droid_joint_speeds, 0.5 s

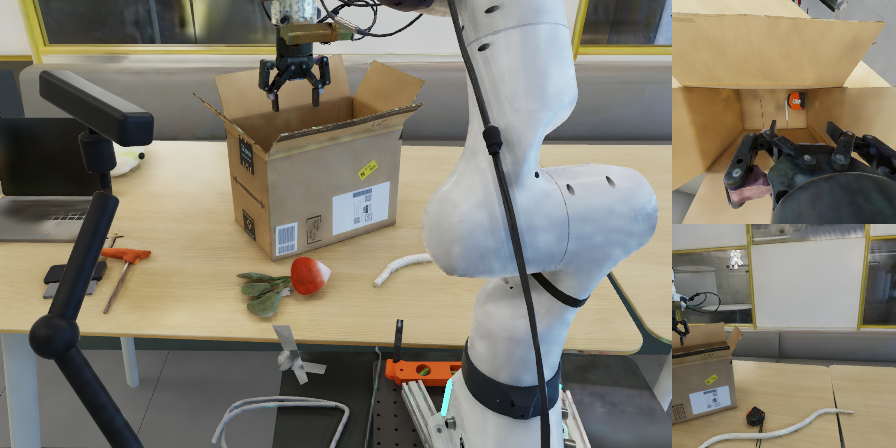R joints 16 33 17 -77 -6 103 0, 603 335 314, -11 -1 -99, -52 85 5, 88. Camera -547 189 728, 86 5 -51, 5 -100 0

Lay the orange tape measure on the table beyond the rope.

[0.03, 0.10, 0.00, 0.11, -0.02, -0.04, 0.00, 0.00]
